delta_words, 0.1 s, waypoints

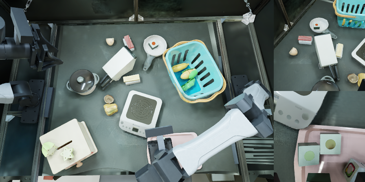R 85 709 -75, -1 98 18, 99 -2 16, 33. L -277 516 275, 71 60 36, 45 0 -89, 47. Camera 768, -1 96 28, 100 1 0

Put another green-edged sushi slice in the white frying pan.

R up 47 away 40 tipnear 1 cw 1 tipleft 1 close 10 L near 1 tipleft 1 close 1
